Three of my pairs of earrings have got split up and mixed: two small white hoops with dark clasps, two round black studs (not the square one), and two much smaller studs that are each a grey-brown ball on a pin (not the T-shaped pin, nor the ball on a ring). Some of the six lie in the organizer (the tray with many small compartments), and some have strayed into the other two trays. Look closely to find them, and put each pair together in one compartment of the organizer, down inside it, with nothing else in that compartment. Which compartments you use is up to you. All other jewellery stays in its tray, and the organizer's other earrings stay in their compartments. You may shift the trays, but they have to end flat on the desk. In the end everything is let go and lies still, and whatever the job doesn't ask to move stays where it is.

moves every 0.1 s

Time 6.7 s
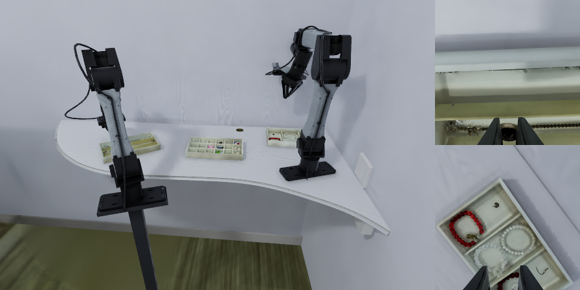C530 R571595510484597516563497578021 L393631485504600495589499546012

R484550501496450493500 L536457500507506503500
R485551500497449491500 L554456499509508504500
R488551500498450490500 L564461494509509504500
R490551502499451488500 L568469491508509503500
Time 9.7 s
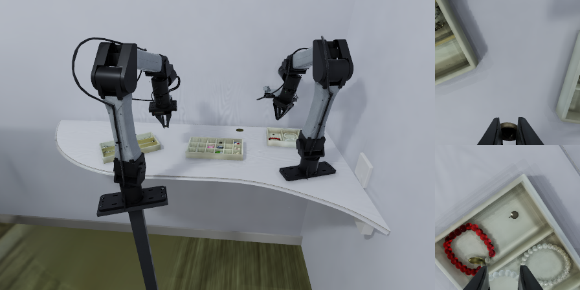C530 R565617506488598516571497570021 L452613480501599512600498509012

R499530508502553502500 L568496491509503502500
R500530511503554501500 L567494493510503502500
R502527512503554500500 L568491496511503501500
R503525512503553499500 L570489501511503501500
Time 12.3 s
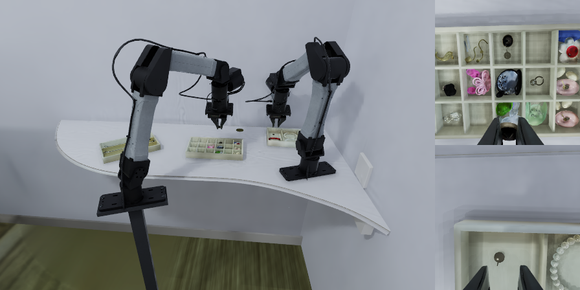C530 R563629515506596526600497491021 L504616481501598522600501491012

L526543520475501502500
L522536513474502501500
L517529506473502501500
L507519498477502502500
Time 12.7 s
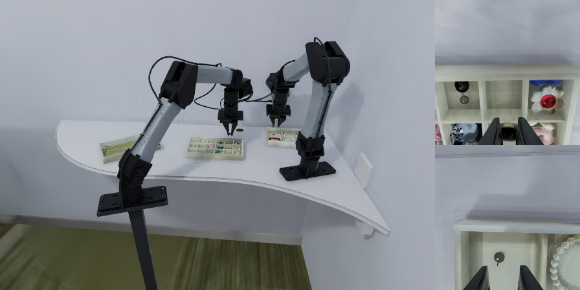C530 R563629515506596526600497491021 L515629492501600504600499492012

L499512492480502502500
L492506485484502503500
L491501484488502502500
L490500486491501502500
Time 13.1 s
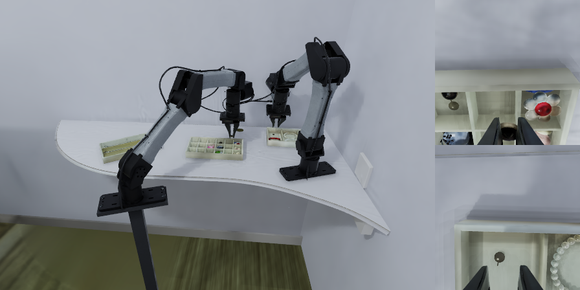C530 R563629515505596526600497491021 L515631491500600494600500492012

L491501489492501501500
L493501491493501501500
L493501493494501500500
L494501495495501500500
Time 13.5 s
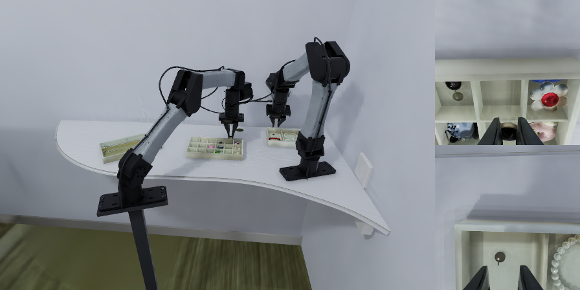C530 R563629515505596526600497491021 L514631490499600490600500491012

L496502497497501500500
L498502498
L500502498
L500502498
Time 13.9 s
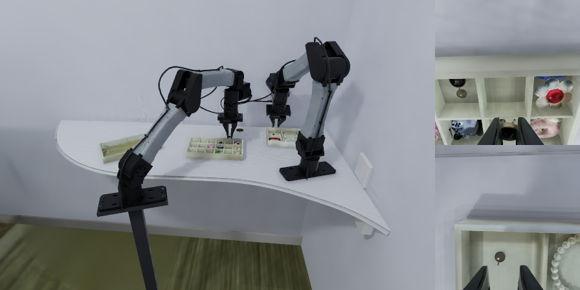C530 R563629515505597526600497491021 L513631489499599488600500490012

L500502499
L500502499
L500502499
L500502499
hold
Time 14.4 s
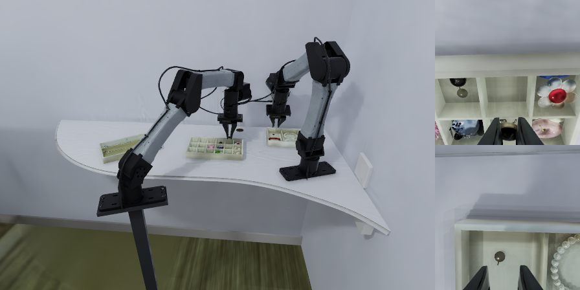C530 R563629515505597526600497491021 L513631489499599488600500490012

hold
hold
L502500501
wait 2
L500501501
L499503502
L499508501
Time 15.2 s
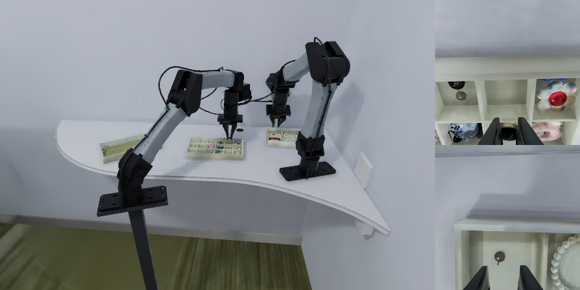C530 R563629515505597526600497491021 L513632489499599488600500490012

L500511501
L501513501
L502512502
L502510502
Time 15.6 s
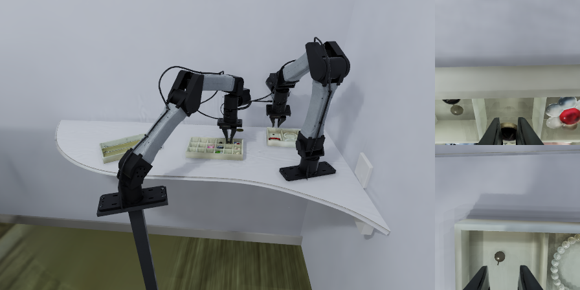C530 R563629515505597526600497491021 L513638488498599487600501490012

L502507501
L502503502
L503501502502500498500
L502497502
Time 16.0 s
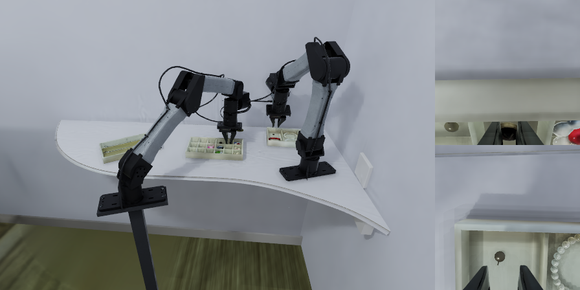C530 R563629515505597526600497491021 L512641488498599487600501490012

L502496502
L502496502502500498514
L502496502502500498506
L502496502
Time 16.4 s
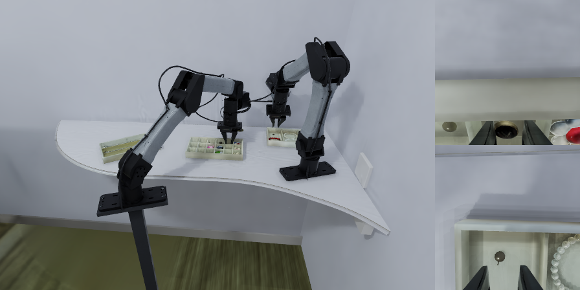C530 R563629515505597526600497491021 L513640488498599487600500490019

L502496502
L501496502
L501496502
L501496502
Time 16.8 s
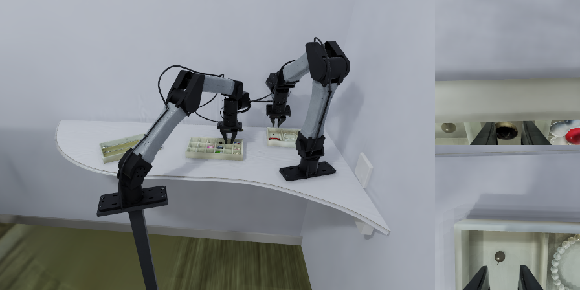C530 R563629515505597526600497491021 L513641488499599487600500490018

L501496501
L501496501
L501496501
L501496501
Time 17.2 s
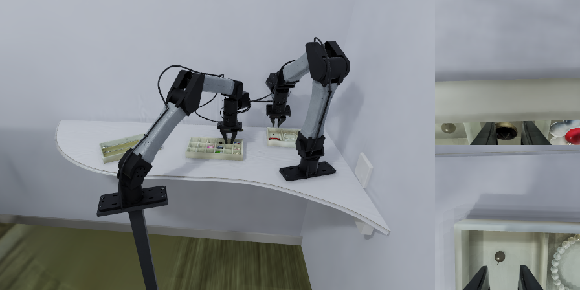C530 R563629515505597526600497491021 L513641488499599487600500490018

L501497501
L501497501
L501497501
L501497501
L500497501
L500497501
L500497501
L500498500
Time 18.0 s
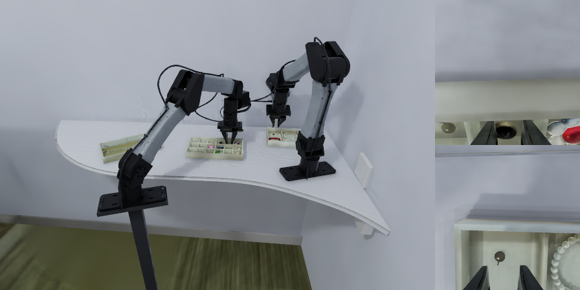C530 R563629515505597526600497491021 L513640489500599488600499490018

hold
hold
hold
hold
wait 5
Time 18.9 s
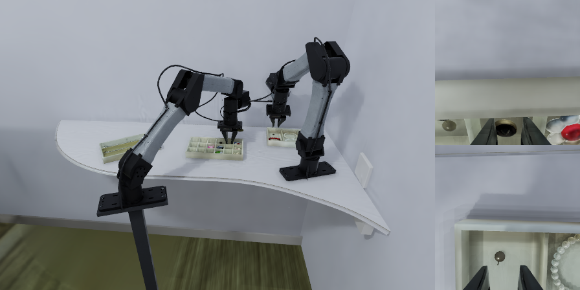C530 R563629515505597526600497491021 L513640489500599488600499490018

hold
L499489500
L500478500
L500471500
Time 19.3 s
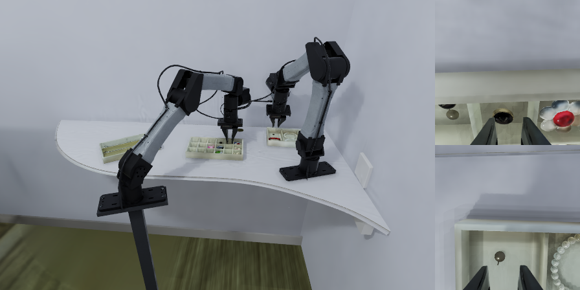C530 R563629515505597526600497492021 L514635490501599489600498490018

L498471498
L495480495498500503500
L494488493497500504500
L488499496497500504500
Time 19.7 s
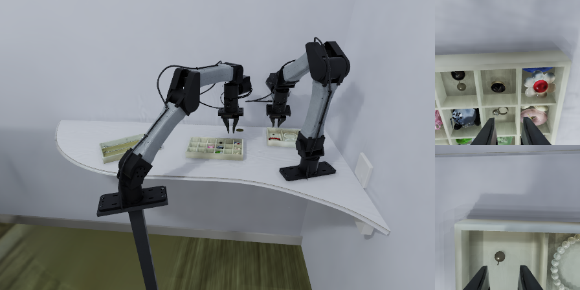C530 R563629515505597526600497492021 L515625490503600492599496490018

L483507499498500504500
L477514503508500502493
L472514510519500500493
L479509517524500497500
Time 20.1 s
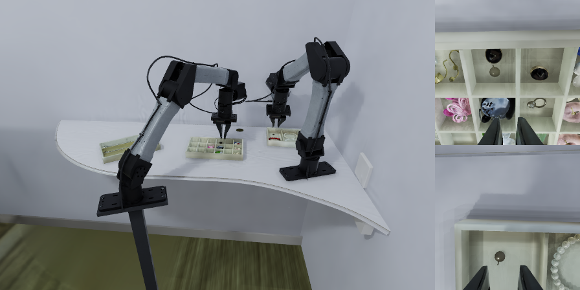C530 R563629515505597526600497492021 L505629485496600493599503490012

L494505528527500493500
L505506529520500494500
L505511522512500497500
L504511515506500499500
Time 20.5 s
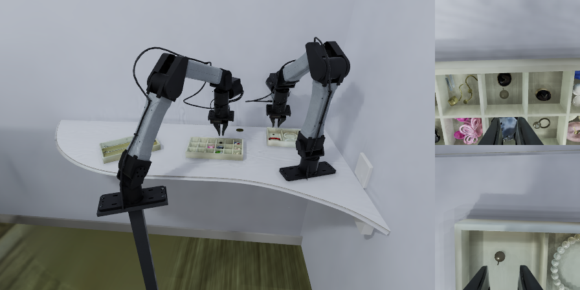C530 R563629515505597526600497492021 L505627490502599512600499490012

L501511509503500500500
L498512505
L497512504
L497511502
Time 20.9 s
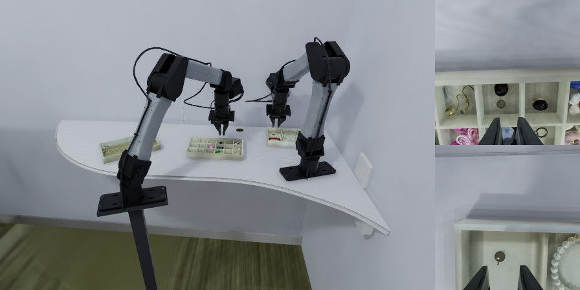C530 R563629515505597526600497492021 L505628492503599514599499490012

L497509502
L498507501
L499507500
L499506499
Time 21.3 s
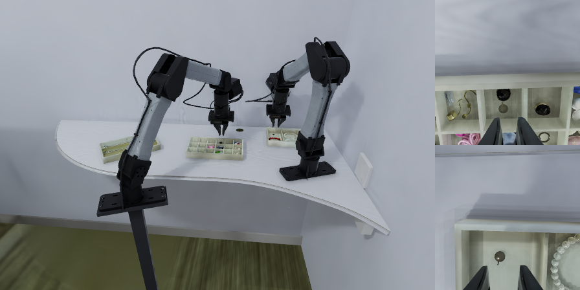C530 R563629515505597526600497492021 L505628492502599515600499490012

L499506498
L499504499
L500502499
hold
